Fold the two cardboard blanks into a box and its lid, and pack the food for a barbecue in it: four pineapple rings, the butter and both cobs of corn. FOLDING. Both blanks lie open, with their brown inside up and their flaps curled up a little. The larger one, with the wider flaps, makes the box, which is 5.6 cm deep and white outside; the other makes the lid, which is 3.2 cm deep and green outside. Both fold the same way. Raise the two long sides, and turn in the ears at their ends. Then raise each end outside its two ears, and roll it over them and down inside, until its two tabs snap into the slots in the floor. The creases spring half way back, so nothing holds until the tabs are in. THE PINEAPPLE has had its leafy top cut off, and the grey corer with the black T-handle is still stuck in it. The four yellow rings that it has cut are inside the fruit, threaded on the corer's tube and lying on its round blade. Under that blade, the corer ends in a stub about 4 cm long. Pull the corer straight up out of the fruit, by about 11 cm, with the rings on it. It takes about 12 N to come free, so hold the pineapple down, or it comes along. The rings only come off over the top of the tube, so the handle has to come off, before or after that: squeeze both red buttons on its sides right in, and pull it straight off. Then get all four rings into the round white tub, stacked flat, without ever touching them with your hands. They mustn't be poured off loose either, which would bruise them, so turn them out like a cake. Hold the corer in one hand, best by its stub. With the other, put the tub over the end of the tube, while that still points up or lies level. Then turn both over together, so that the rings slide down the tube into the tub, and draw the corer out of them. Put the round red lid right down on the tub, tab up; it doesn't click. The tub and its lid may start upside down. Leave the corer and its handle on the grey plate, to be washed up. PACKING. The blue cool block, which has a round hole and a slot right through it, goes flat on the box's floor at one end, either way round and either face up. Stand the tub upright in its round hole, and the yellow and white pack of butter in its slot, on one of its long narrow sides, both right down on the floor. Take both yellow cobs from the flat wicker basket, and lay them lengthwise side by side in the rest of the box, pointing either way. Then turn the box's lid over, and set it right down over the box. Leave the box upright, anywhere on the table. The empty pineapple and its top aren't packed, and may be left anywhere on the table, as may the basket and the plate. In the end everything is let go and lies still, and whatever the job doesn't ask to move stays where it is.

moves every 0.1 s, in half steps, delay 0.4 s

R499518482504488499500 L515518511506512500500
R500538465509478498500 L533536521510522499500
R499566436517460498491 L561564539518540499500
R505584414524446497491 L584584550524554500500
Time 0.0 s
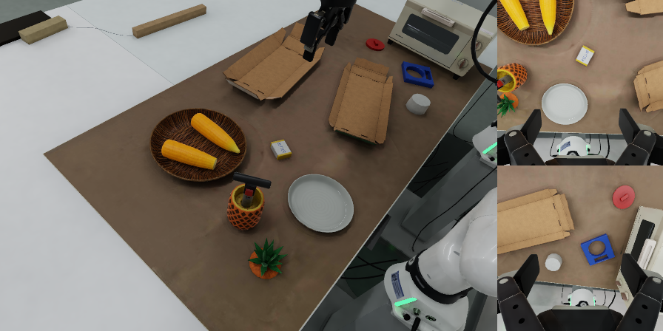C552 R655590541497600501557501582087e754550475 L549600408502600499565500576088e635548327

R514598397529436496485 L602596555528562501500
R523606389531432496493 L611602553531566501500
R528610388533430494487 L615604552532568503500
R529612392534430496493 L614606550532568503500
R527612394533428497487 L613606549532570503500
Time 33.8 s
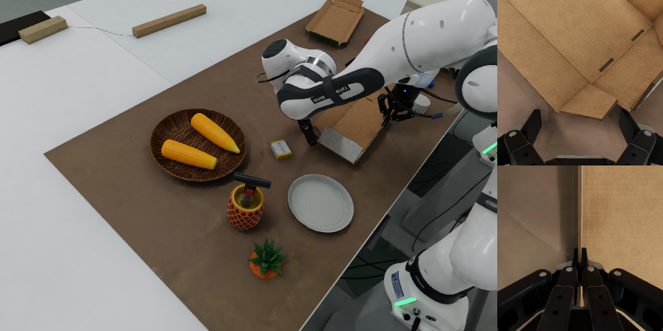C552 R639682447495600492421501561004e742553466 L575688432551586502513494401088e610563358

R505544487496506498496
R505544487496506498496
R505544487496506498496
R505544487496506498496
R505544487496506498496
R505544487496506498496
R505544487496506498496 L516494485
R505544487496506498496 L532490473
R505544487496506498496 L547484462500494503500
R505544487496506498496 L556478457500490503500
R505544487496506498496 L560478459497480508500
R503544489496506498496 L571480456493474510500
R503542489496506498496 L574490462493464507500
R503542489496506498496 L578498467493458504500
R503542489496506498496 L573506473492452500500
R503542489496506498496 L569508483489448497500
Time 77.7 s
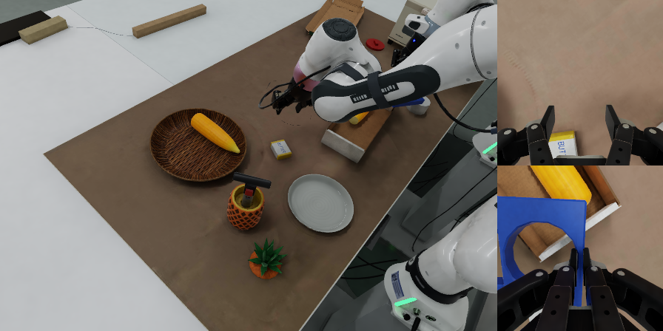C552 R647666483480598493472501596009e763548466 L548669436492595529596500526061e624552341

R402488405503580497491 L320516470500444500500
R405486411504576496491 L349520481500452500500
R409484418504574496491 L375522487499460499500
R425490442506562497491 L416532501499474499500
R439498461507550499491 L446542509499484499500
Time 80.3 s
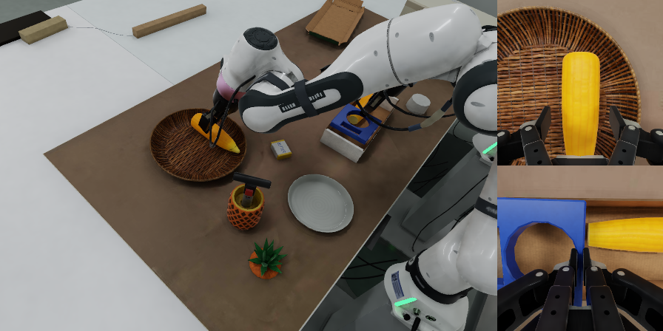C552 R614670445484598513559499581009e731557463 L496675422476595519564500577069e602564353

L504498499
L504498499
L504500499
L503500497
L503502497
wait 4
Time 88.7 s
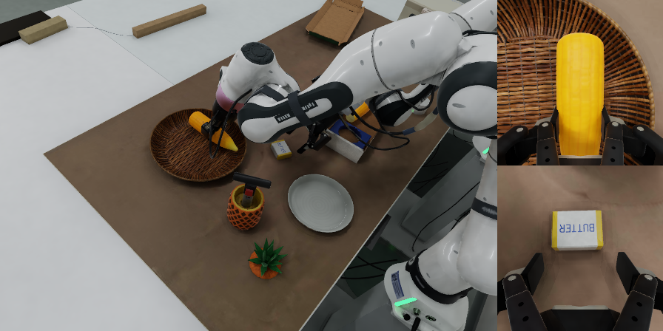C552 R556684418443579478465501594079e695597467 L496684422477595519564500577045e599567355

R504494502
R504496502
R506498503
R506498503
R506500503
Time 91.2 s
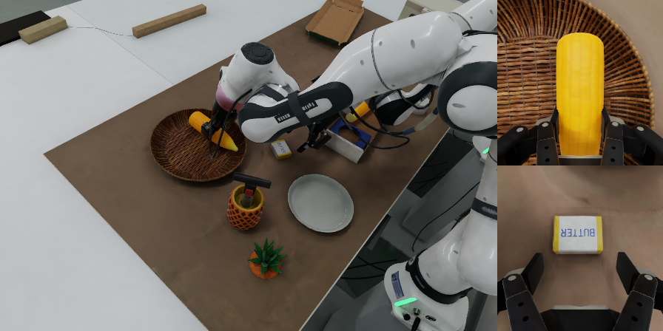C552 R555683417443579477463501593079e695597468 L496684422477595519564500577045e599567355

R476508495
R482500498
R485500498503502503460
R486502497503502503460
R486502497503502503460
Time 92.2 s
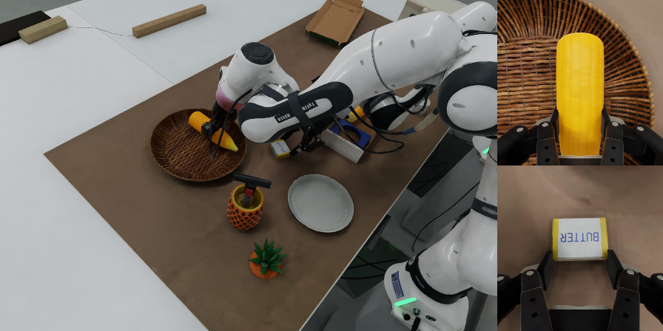C552 R553687416443578476463501593059e693602467 L496684422477595519564500577045e599567355

R490504498
R493504501
R496504501
hold
hold
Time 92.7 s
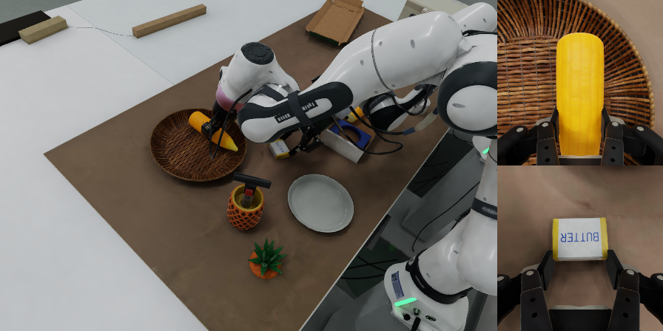C552 R552686416442578477463499593059e693602465 L496684422477595519564500577045e599567355

hold
R503502500
R503502500
R503502500
R503502500
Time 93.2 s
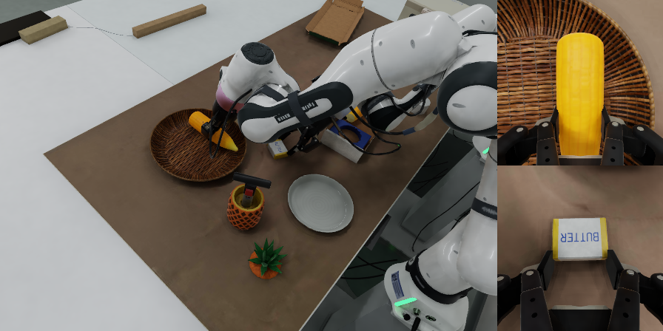C552 R551686416441578477464500593059e693603465 L496684422477595519564500577045e599567355

R503502500
R503502500
R503502500
R503502500
R503502500
R503502500
R503502500
R503502500
R503502500
R503502500
hold
R503478500
R503454500
R503418500
R503382503499502501490
R512376508492512494490
R524386511485522489490
R538414512478532482490
R546438512473538479490
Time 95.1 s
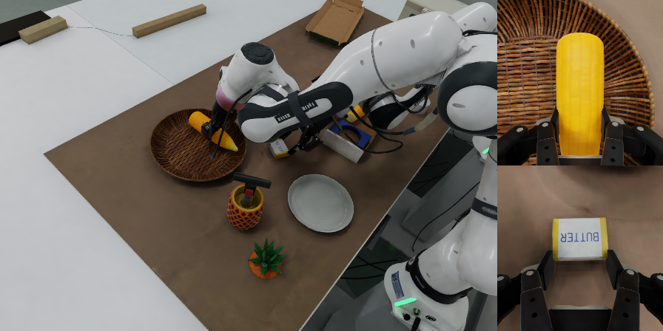C552 R551683415442578477465502593059e693602466 L496684422477595519564500577045e599567355

R552456512469544475490
R553466514464546473490
R555472515463550471490
R556474517462552473490
R557476518463554471490
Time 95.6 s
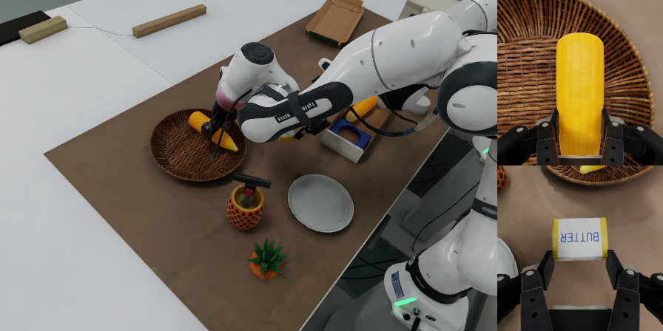C552 R553668416446581476480516597059e697592467 L496684422477595519564500577045e599567355

R557478518462554470490
R559478520462554470490
R559478520462554470490
R559478520462556470490
R559478520462556470490
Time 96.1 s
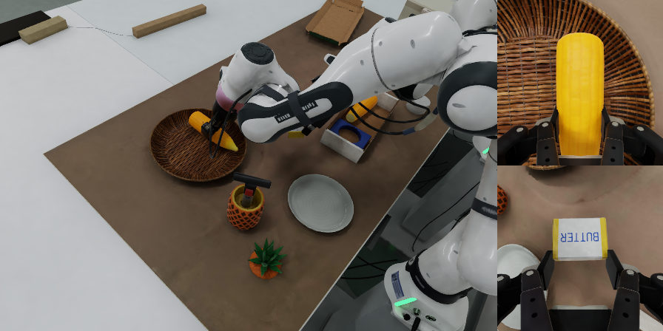C552 R561666417454584471515540590059e701586469 L496684422477595519564500577045e599567355

R559478520462556470490
R557480521462556470490
R558480522462556470490
R557480524462556470490
R557480524463558469490
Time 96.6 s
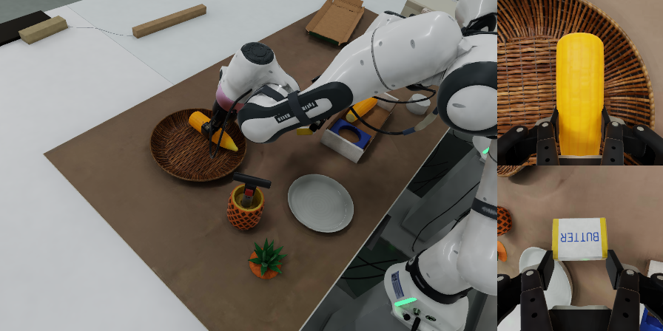C552 R569666418460584463551554567059e705580471 L496684422477595519564500577045e599567355

R556480525463558469490
R553482525464558470490
R553482525464558470490
R551482526463560471490
R550484528463560471490
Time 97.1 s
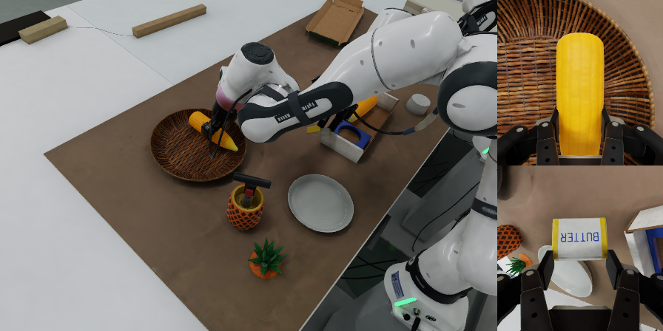C552 R578666419464581453579553531059e710575475 L496684422477595519564500577045e599567355

R550486530466562472490
R551488535467562470490
R551490535467560470490
R551492535469558469490
R548500537471556472490
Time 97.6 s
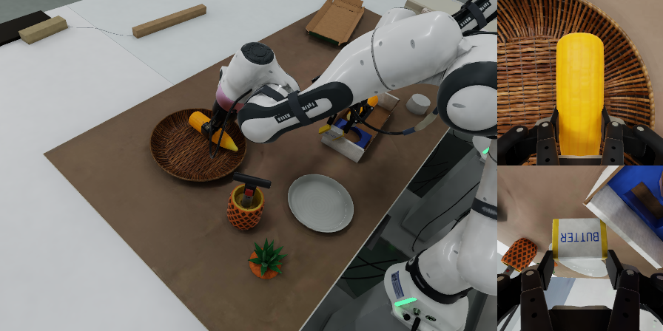C552 R586665419464575444592537491059e715571478 L496684422477595519564500577045e599567355

R544506539474554472490
R537524537480546478490
R530538535487538482490
R518550532495526488490
R510556529500518494490
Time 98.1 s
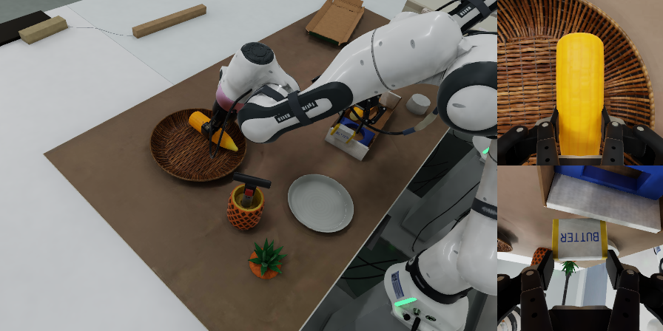C552 R594665420460568438589512456059e720567480 L496684422477595519564500577045e599567355

R500542527503514497490
R496526525503510500490
R492512527504508502490
R492506527504508502490
R492506527504508502490
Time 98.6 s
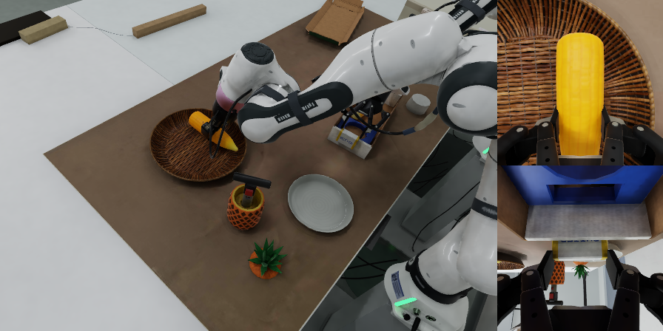C552 R599671421458566438582499443059e721567482 L496684422477595519564500577045e599567355

R492506527504508502490
R493506522503508503490
R496506520503506503490
R500506511
R503506506
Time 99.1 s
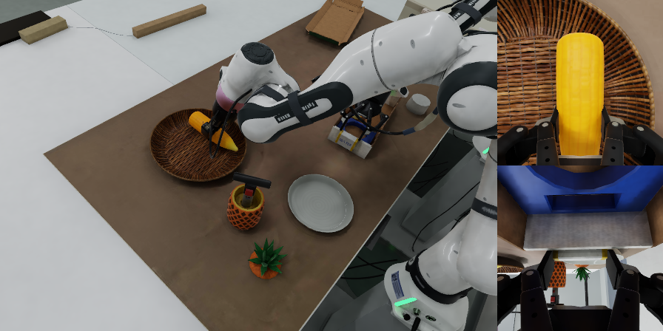C552 R599673421458566438581498442059e720568483 L496684422477595519564500577045e599567355

R504506502
R504504502
R503504500
R503504500
R503504500
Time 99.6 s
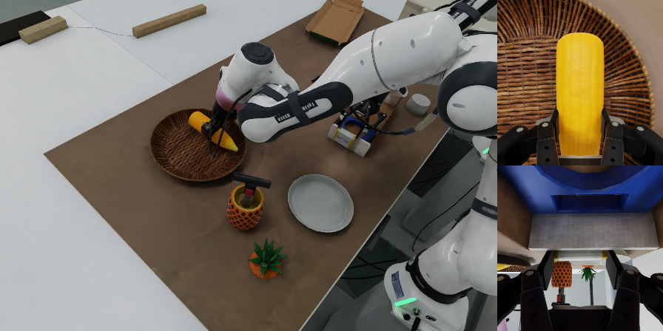C552 R598673424454566441579500439059e720568483 L496684422477595519564500577045e599567355

R503504500
R501482499
R500460497
R500438497
R499414496
R504410499
R511414500
R531434510500496497490
R546452518502494496490
R550470522500496497490
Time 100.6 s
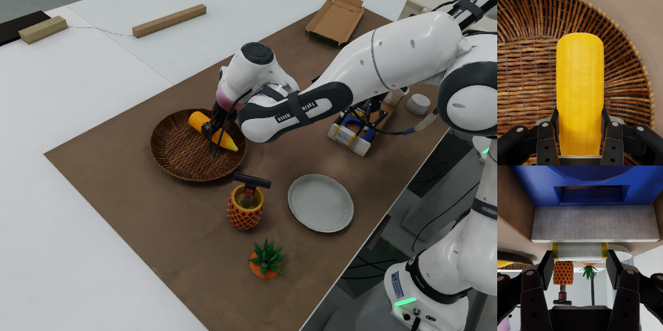C552 R598670425454566441579500438059e722566482 L496684422477595519564500577045e599567355

R547480519
R535498509
R527516500
R519530494
R509536495
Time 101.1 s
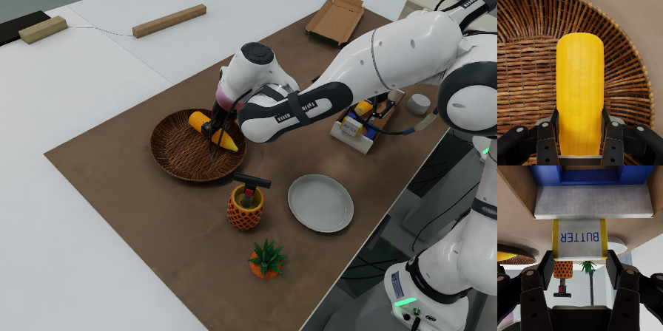C552 R602664428454566441579500439059e728562480 L496684422477595519564500577045e599567355

R497534494
R489534494
R485518492
R483502491
R488502492
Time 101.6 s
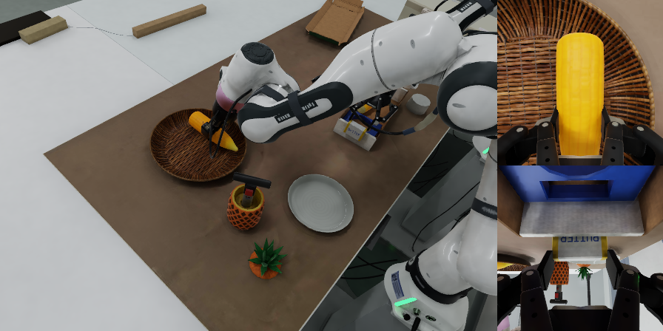C552 R607671430456567441580499440059e728561481 L496684422477595519564500577045e599567355

R488502492
R488502492
R488502492
R488502492
R488502492
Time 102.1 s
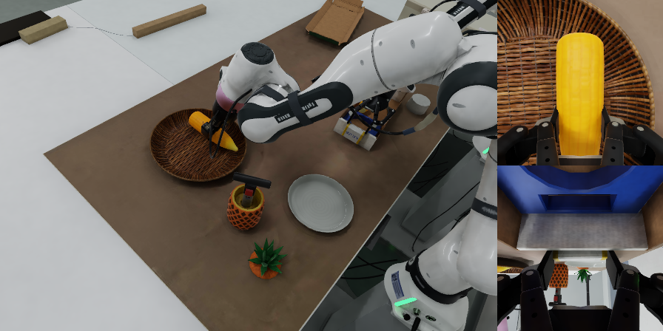C552 R607674430455567441580500440059e726563483 L496684422477595519564500577045e599567355

R482494484
R476486476
R476466476
R475444479
R475412485
R479386489
R486378488
R495380488
R499410490
R502436493
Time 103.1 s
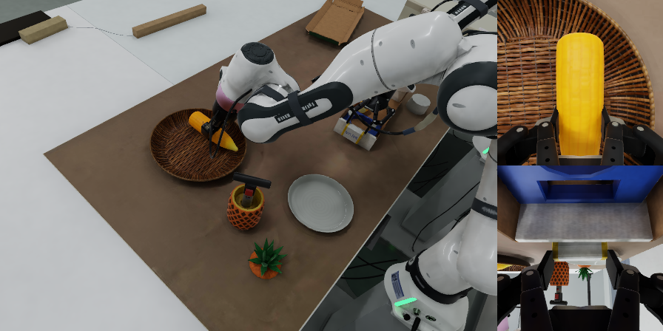C552 R605671428455566441580500439059e727562482 L496684422477595519564500577045e599567355

R502458493
R502470493500496494490
R503474492500496494490
R502472490
R499472490
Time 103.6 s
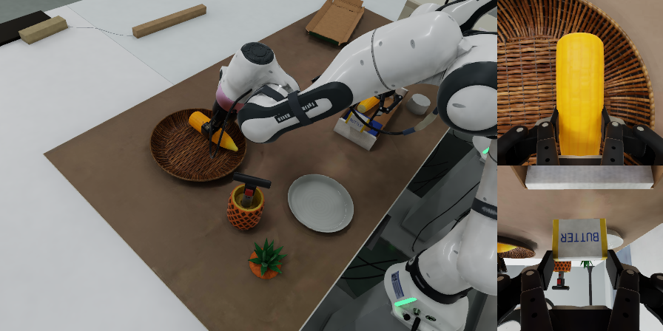C552 R603658428453566441579501439059e733558477 L496684422477595519564500577045e599567355

R496476490
R497484494
R497494497
hold
R499506501
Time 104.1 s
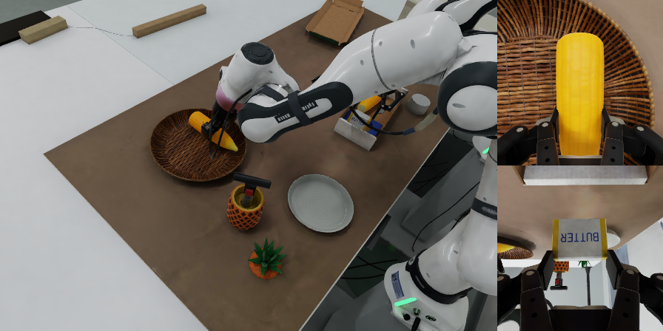C552 R604656428456567440580500440059e734557476 L496684422477595519564500577045e599567355

R499506501
R497506500
R499504499
R499504499
R512508516
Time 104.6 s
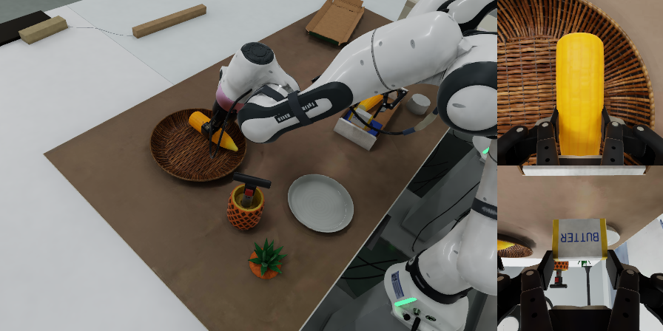C552 R604654427456567441580500440059e735556474 L496684422477595519564500577045e599567355

R527510532
R539514548
R551512559498500504490
R547520552
R542526540
R532540523
R524548511
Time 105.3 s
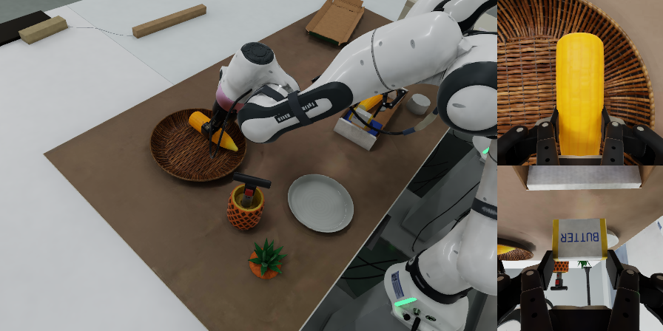C552 R606656431457567440580498440059e735556475 L496684422477595519564500577045e599567355

R514556506
R505564506
R500566506
R496568504
R494548503
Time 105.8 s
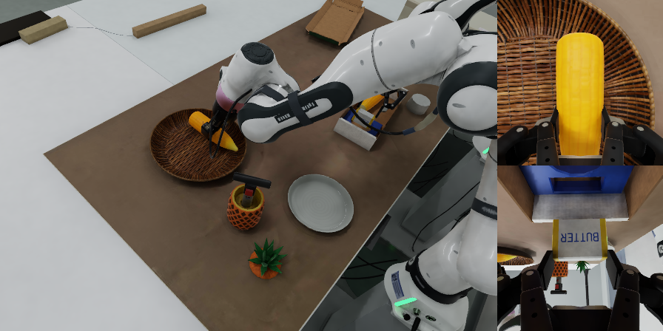C552 R612662436457567439581498441059e737556476 L496684422477595519564500577045e599567355

R494530503
R491512502503502506490
R494506503504502504490
R494506503504502504490
R494506503504504504490
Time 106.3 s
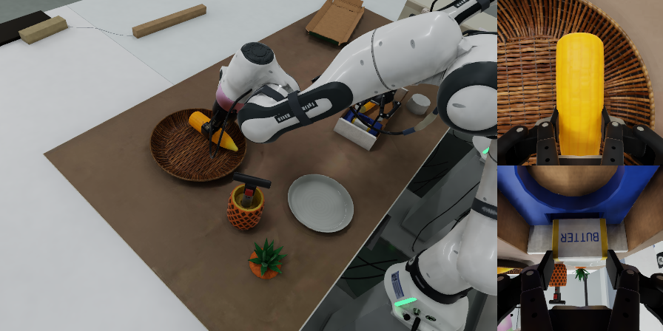C552 R613672436458566438581497441059e732559480 L496684422477595519564500577045e599567355

R494506503
R497506503
R501506501
R501506501
R503504500
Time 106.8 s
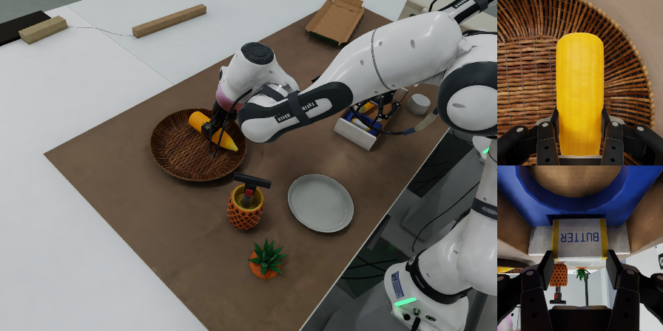C552 R612673436456566439580499441059e732559481 L496684422477595519564500577045e599567355

R503504500
R503502497
R503502497
R503506497
R503510497500502500490
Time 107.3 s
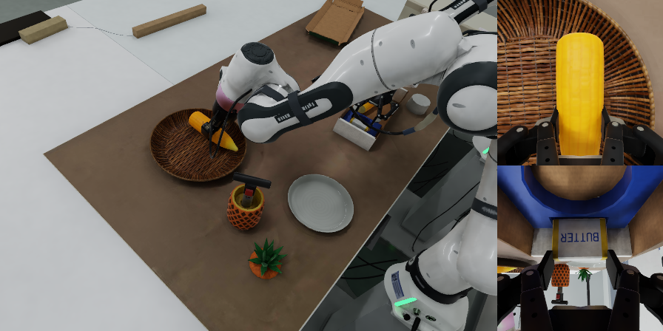C552 R612673437455566440580500440059e731560481 L496684422477595519564500577045e599567355

R500514497
R499512499500504500490
R497510500
R496508498
R496508498
R496510498
R496518498
R496524498
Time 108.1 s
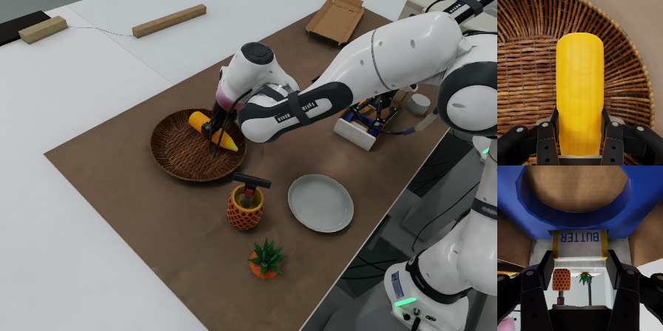C552 R612677436454567441579500439059e729561481 L496684422477595519564500577045e599567355

R496524498
R496524498
R496524498
R497524500
R497524500
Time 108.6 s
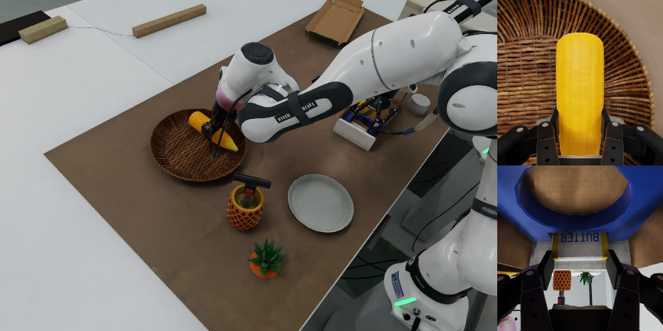C552 R612678436454566441579500438059e729561482 L496684422477595519564500577045e599567355

R497524500
R497524500
R497524500
R497524500
R497524500
R497520500
R500518500
R501514501
R501510501
R492510488
R484510477
R473510465
R468510456
R464512452
R462512453
R462512456
R461512457
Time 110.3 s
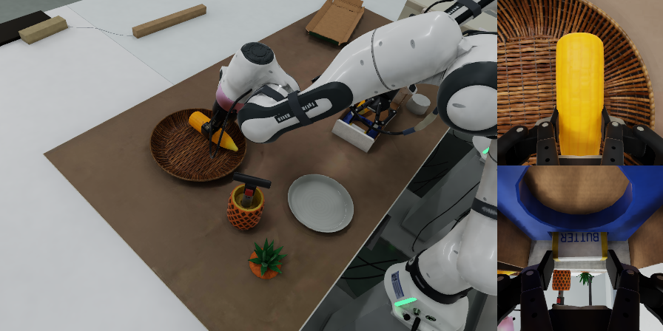C552 R610677434453566442579502438059e728562481 L496684422477595519564500577045e599567355

R462512459
R462512459
R470512470
R478512482
R485512492499500496514
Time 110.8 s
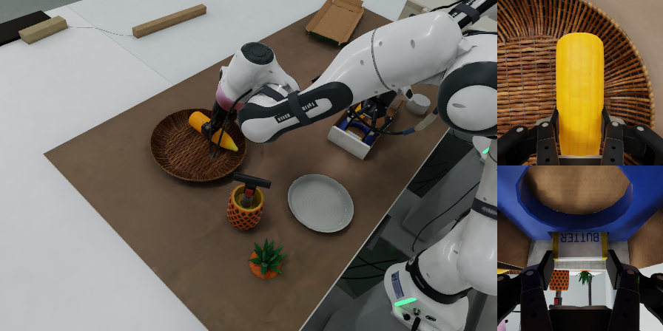C552 R606677426453566442579502438059e723564480 L496684422477595519564500577045e599567355

R490512498499500496506
R492512500499500496507
R493510501
R489498502
R489490502
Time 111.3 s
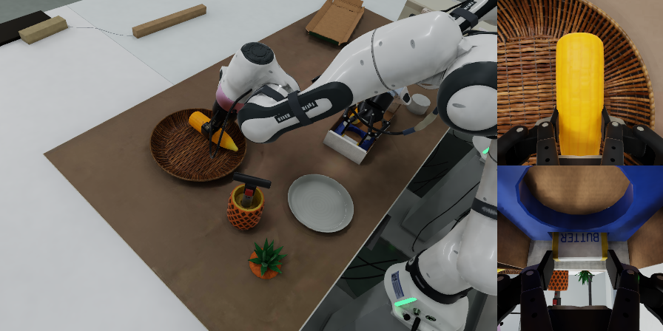C552 R602678421453566441579501438061e720567479 L496684422477595519564500577045e599567355

R491490502
R493490501
R494490500
R497494500
R500496500
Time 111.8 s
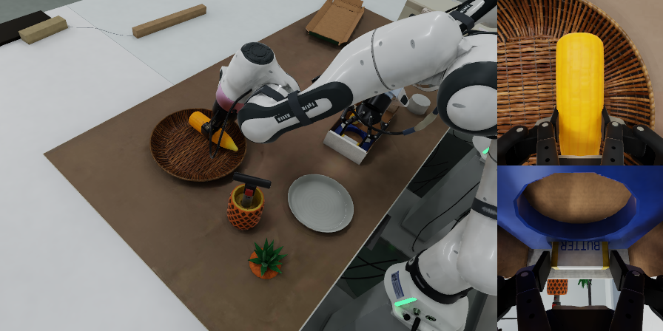C552 R602680421454567441579500439066e718568480 L496684422477595519564500577045e599567355

hold
hold
hold
L500478497
L500454497
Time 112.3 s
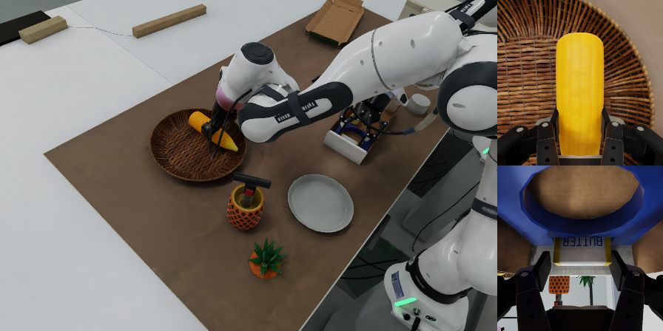C552 R601679421454567441579500438066e718568480 L496684422477595519564500577045e599567355

L501422499
L496392501
L493386504
L491394505503500506490
L491426505503500506490
L491452508503500506490
L491470508
L490478509
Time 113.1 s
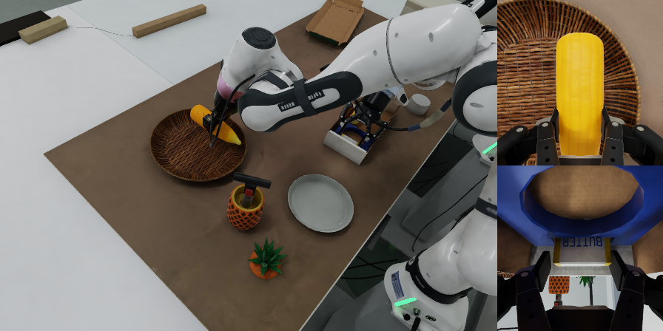C552 R601679421454567441579500438066e718568480 L497674421479596518564500577045e602564352

L490478509
L490478509
L490478509
L493480510
L495488507
L498494504
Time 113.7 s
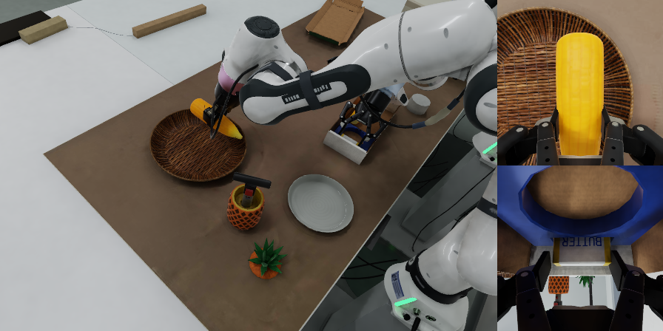C552 R601679421454567441579500438066e718568480 L497669421478596518564500577045e604562350

hold
hold
hold
R504486502 L503488500
R504474504 L508472503501502499490
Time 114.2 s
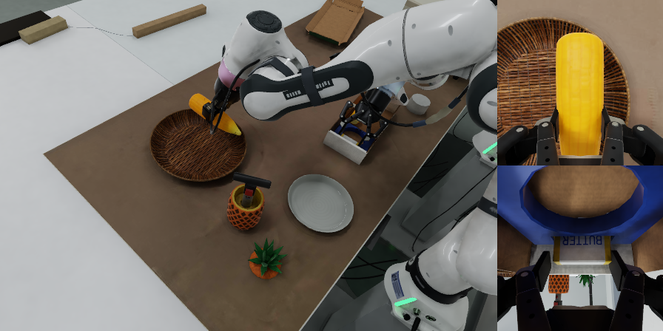C552 R601679421454567441579500438066e718568480 L496666422477595519564501577045e605562350

R505458506 L529474508501508499490
R508448509 L550478511500516500490
R512426510 L591490520499528499490
R518408514 L625498521497538497490
R522406521506498497500 L660500530500548497490
R526412528506496497500 L681498532501554499490
R531440545511488498500 L697496534501558499490
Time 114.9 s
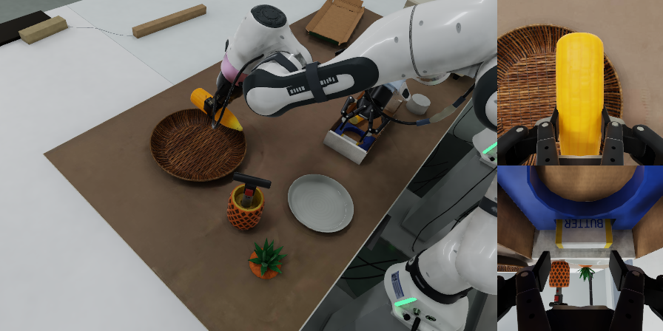C552 R600673421454566440579500439066e721565478 L498663424476595520566501575045e607560349

R534466561516480499500 L704496533503560500490
R541488592523468501500 L702496531503562500490
R543498615527460503500 L700496531503562500490
R549498642534448504496 L697498531503562500490
R551494659536438507500 L694498531504560502490
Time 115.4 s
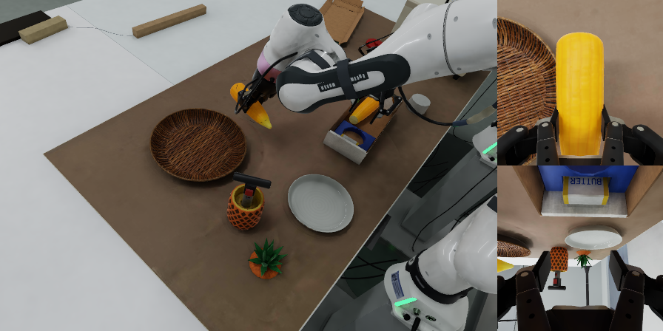C552 R601657424455566440581501441066e731558474 L522663432483596524583501556045e616555345

R549488666538432509494 L693498532504560502490
R545486668539428510500 L691496534504560502490
R544488666539426510500 L688496534503560500490
R541488666539424510500 L687496535503562500490
R538488666538424512500 L687498535501562499490
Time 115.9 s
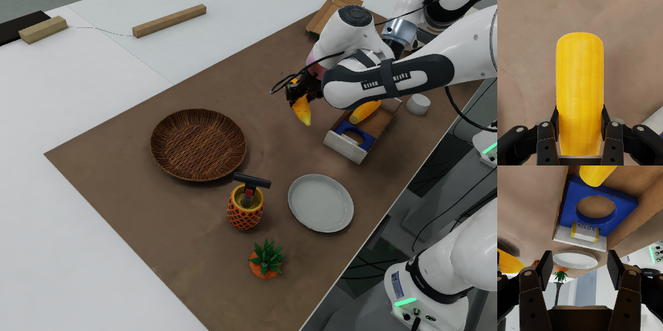C552 R611655446471577444593510465062e737555475 L559663441494596528598500521045e629550338

R535488666536424510500 L688498534501562499490
R534490667536422510494 L688498534500560497490
R532492668538422509494 L688498534500560497490
R531496667536420510492 L670498531500556497490
R531496667535420509500 L653496531500552497490
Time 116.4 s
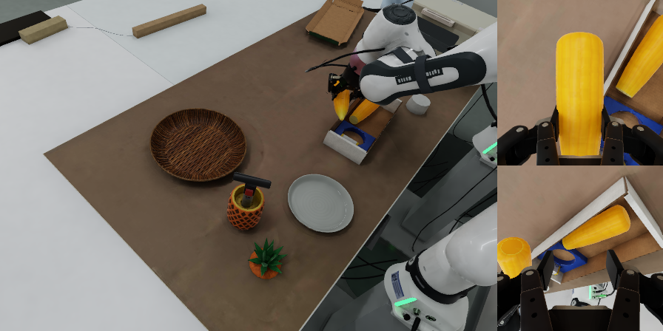C552 R624652484492591460597516517060e740555480 L597663451505595530598501480045e637549334

R532500668534420510500 L615504528499540496490
R532500668532418508500 L585516525499532496490
R531504670529416511495 L550534519497520494490
R528506670528416513495 L528548515497514494490
R528514670523414514493 L515538513500508494490
